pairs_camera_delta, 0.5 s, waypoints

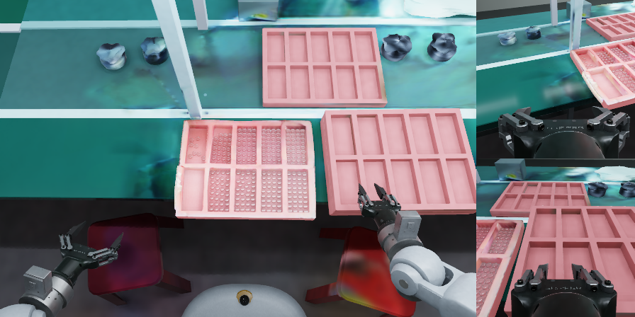R 354 75 930, 1 -52 86, 100 -2 -2, 40. L -340 174 868, 22 -50 83, 96 26 -10, 102. Camera 1016, -3 -36 -93

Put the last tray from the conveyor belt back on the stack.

R: position x=-21 y=-39 z=+16 rotation rx=+0.0 ry=+0.0 rz=+0.0 grip=-1
